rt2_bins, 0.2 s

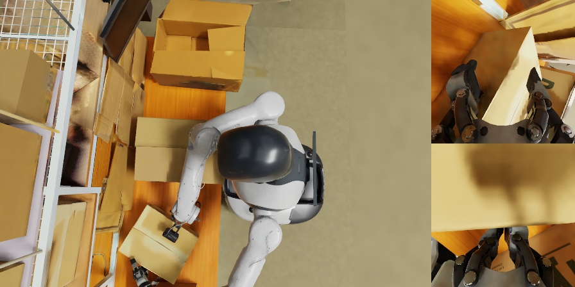R 377 233 110, 27 20 -94, 87 -47 15, 0. L 542 459 159, 55 -57 -61, 23 -60 77, 71. Camera 192 98 1485, 1 -17 -99, -100 -5 0

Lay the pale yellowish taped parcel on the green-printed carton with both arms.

0 128 128 128 128 128 128 255 128 128 129 128 128 128 106
